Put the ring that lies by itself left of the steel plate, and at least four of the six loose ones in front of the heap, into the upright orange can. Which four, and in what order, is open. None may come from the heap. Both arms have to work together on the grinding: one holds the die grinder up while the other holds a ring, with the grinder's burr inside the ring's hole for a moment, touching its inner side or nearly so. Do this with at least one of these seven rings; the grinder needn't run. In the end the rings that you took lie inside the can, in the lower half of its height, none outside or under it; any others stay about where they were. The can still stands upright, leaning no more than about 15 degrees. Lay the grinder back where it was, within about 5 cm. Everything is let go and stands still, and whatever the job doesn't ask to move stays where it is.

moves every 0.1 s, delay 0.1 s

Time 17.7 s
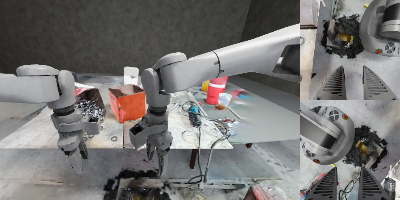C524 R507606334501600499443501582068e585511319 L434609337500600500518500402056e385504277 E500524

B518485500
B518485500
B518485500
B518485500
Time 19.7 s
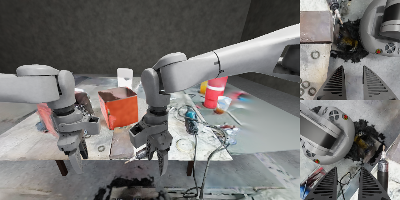C524 R506609332501600499442501582068e584513318 L433611335500600500519500402056e385506274 E500524

B522498500
B522498500
B522498500
B522498500
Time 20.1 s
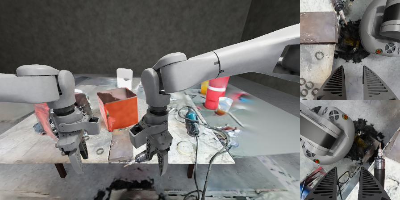C525 R503605335501600499442501581068e581510321 L430608338500600500519500402056e382503277 E500524

B522498500
B522498500
B522499500
B522499500
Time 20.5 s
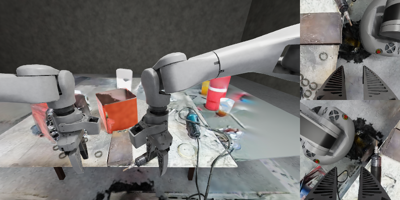C523 R508608333501600499443501582068e586513319 L435611337500600500518500402056e387506276 E500524

B522499500
B522499500
B522499500
B522499500
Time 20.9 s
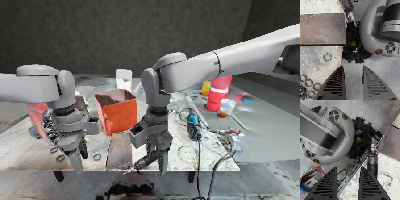C525 R508606332501600499443501582068e586511318 L435609336500600500518500402056e387504275 E500524

B522499500
B522499500
B522499500
B522499500
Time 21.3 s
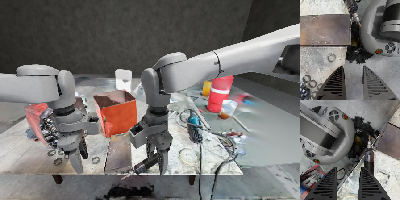C524 R506608331501600499443501582068e583513317 L432611335500600500518500402056e384506275 E500524

B522499501
B522499500
B522499500
B522499500
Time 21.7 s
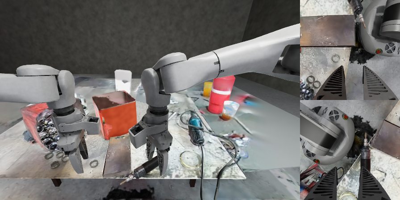C525 R506610331501600499443501582068e583514317 L433613335500600500518500402056e384508275 E500524

B522499500
B522499500
B522499500
B522499500
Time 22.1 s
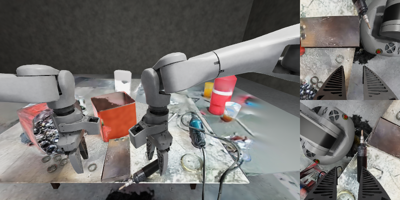C524 R507609333501600499442501582068e584514319 L433612336500600500519500402056e385507276 E500524

B522499500
B522499500
B523499500
B518499500
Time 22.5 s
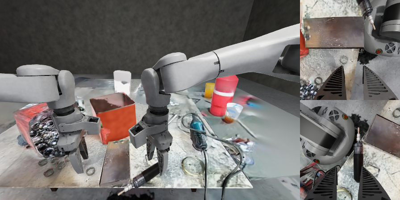C524 R505611334501600499442501582068e583515321 L432613337500600500519500402056e384508276 E500524

B513499500
B508499500
hold
hold
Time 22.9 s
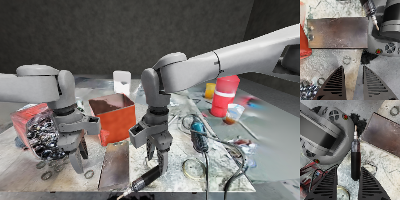C524 R503610333501600499443501582068e581514318 L430612337500600500517500402056e381507277 E501525

hold
hold
E575629
E575629
E534588
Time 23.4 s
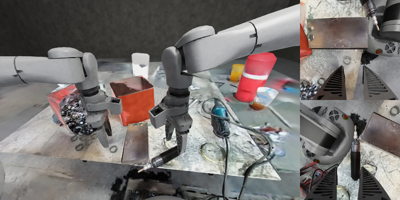C530 R518604330500600499453501588068e594508307 L446606342500600500506500400056e391501289 E509534

E502524
hold
hold
R498509503e497499501
R494528512500498500500e489496505
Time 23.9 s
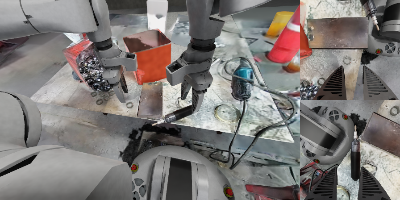C549 R530603328500600499463501593068e602506296 L460605348500600500495500400056e399500300 E515550

R492541520501497500500e482493508
R493533520501497501500e483493506
R495514511e491495503
R497501504
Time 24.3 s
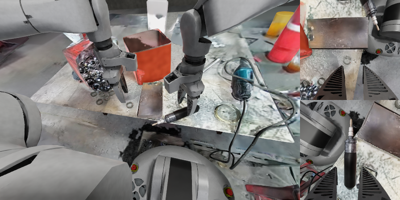C549 R529616334500600499461501592068e597505298 L460605348500600500495500400056e399500300 E515550

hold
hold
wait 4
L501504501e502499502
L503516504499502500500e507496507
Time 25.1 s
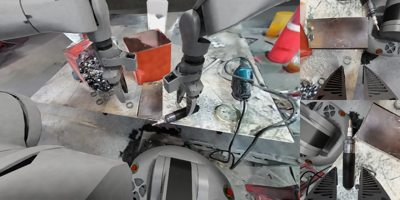C549 R528616334500600499460500592068e597504298 L460605348500600500495500400056e400499301 E515550

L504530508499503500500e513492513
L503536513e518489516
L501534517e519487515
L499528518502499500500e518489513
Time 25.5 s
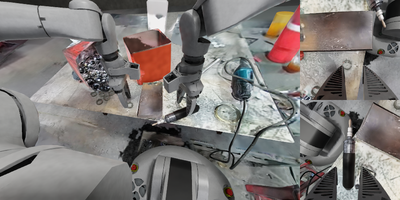C549 R528616334500600499460500592068e597504298 L461618350500600498493498400056e404497305 E515550

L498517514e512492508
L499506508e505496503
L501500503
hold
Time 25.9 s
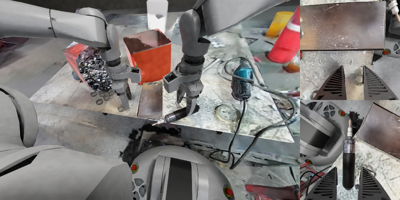C549 R528616334500600499460500592068e597504298 L460624354500600499494499400056e408494308 E515550

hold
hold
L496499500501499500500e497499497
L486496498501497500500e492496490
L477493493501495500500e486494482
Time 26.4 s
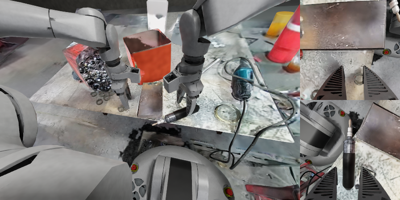C549 R528616334500600499460500592068e597504298 L458624353500600500495500400056e407494307 E515550

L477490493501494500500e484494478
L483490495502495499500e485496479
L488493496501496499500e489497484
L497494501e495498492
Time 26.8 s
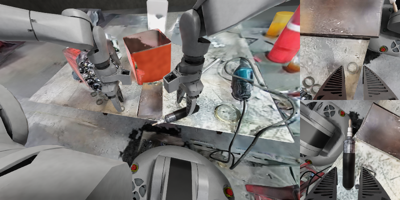C549 R528616334500600499460500592068e597504298 L449623349500600499502499400056e402492301 E515550

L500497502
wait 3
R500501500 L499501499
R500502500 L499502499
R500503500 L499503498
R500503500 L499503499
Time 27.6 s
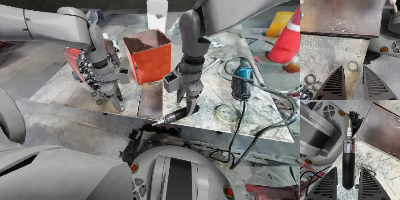C549 R528616334500600500460500592068e597504298 L449622349500600500503500400056e401492299 E515550

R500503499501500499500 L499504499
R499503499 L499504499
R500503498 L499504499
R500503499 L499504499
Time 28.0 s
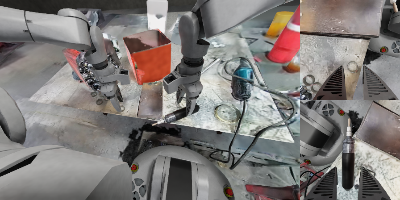C549 R528617335500600501460499592068e596504298 L449623349501600500503500400056e401493299 E515550

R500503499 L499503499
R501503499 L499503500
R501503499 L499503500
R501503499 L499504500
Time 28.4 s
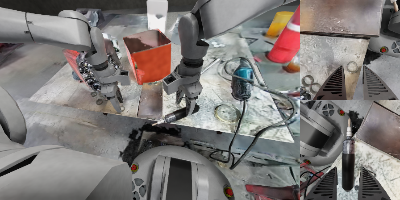C549 R528617335500600501460499592068e596505299 L449624348500600500503500400056e401493299 E515550

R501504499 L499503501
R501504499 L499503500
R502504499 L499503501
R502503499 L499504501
